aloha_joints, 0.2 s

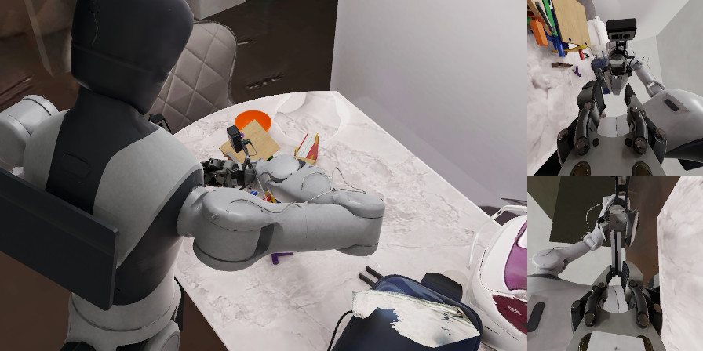R joints -14 -51 -12 -93 54 -24 40, 297 64 211, -26 95 -15, 21 -9 -97, 17. L joints 88 -46 -69 -94 -40 -33 -59, 323 129 211, 22 -97 11, -23 6 97, 32. Camera -613 -669 1398, 60 35 -72, 50 -87 0
[1.539, -0.806, -1.213, -1.637, -0.693, -0.584, -1.021, 0.27, -0.252, -0.882, -0.213, -1.620, 0.938, -0.411, 0.702, 0.14]

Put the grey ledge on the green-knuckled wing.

[1.528, -0.822, -1.203, -1.648, -0.675, -0.571, -1.006, 0.27, -0.252, -0.882, -0.212, -1.620, 0.938, -0.411, 0.702, 0.00]
